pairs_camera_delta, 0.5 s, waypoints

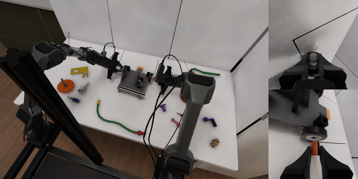R 138 -61 974, -50 -14 86, 29 -96 1, 20. L -84 -129 1023, 59 16 79, 29 -96 -3, 20. Camera 799, 0 -57 -82

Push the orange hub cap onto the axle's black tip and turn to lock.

R: position x=+2 y=+0 z=+1 rotation rx=-0.2 ry=+0.4 rz=+0.3 grip=-5 | L: position x=+1 y=+0 z=+0 rotation rx=-0.1 ry=+0.2 rz=+0.0 grip=-5
